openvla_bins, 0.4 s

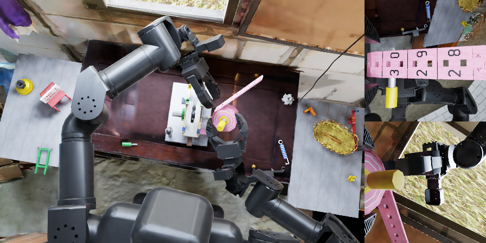R 132 -25 1075, -21 -97 -9, 88 -15 -45, 81. L 102 -63 1075, 52 79 33, -33 54 -78, 55. Camera 1376, 0 -19 -98

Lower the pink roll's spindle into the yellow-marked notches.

124 134 128 143 127 116 106 125 133 128 131 126 125 146
